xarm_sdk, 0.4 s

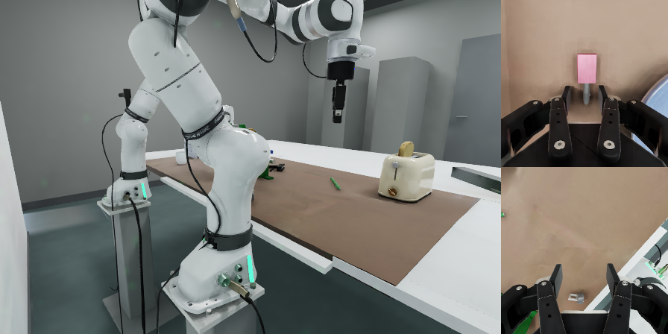R 356 -472 300, -1 0 -100, -82 -57 1, 57. L 647 540 12, 0 0 -100, 17 -99 0, 39. Camera -346 -914 327, 62 75 -22, 77 -64 0
right.set_servo_cartesian([355.7, -471.5, 299.5, 179.6, 0.2, -55.2])
right.set_gripper_position(552)
left.set_servo_cartesian([647.4, 540.1, 11.5, -179.7, 0.1, 9.8])
left.set_gripper_position(381)

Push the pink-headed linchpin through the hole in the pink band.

right.set_servo_cartesian([355.7, -471.4, 299.7, 179.6, 0.2, -55.3])
left.set_servo_cartesian([645.0, 538.2, 14.0, -179.9, 0.0, 9.5])
left.set_gripper_position(0)
